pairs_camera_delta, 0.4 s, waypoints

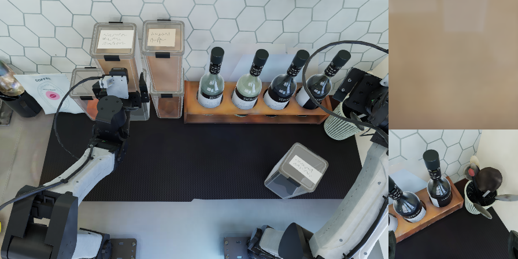R 370 -78 557, 34 -34 88, 88 45 -17, 98. L -203 -151 770, -3 -87 50, 100 -2 3, 98. Camera 881, 4 -41 -91

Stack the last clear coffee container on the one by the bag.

R: position x=+0 y=+0 z=+1 rotation rx=+0.0 ry=+0.2 rz=+0.1 grip=+1 | L: position x=-1 y=+24 z=+11 rotation rx=-3.9 ry=-1.0 rz=+0.5 grip=+1
